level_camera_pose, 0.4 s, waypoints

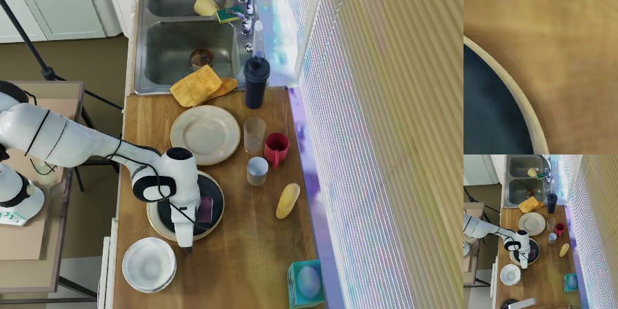R -127 1157 307, 3 87 -49, 3 -49 -87, 40. Camera 1207, 0 88 47, 100 0 0
R468789327503587451503451413040

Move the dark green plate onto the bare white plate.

R471790328507586450512450414040
